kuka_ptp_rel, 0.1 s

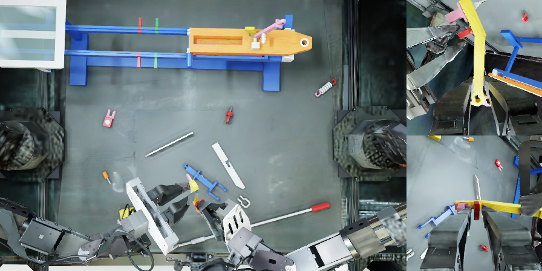R joints 33 5 15 -54 52 31, -136 -12 196, 30 70 -65, 75 24 61, 11. L joints -31 -1 21 68 51 55, -91 11 235, 36 -79 -50, 67 59 -45, 11. Camera 10 -13 839, 2 0 -100, 0 -100 0

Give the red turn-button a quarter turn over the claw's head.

R: GRIP(1.4)
L: GRIP(0.0)
